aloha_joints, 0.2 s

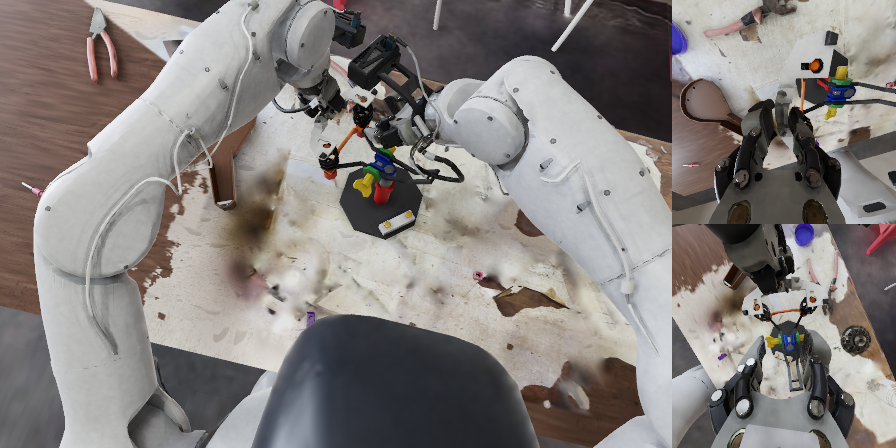R joints 55 -79 -40 -71 50 -19 46, 528 37 304, 32 56 -76, 87 -50 0, 50. L joints 138 75 -141 -53 -47 2 -74, 578 137 238, 21 -14 -97, -39 -92 5, 18. Camera 159 27 868, 31 7 -95, 22 -98 0
[2.403, 1.309, -2.462, -0.918, -0.823, 0.037, -1.300, 0.15, 0.967, -1.371, -0.706, -1.248, 0.868, -0.330, 0.810, 0.41]

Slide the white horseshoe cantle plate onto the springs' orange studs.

[2.403, 1.309, -2.462, -0.919, -0.822, 0.037, -1.298, 0.00, 0.967, -1.371, -0.706, -1.248, 0.868, -0.330, 0.810, 0.42]
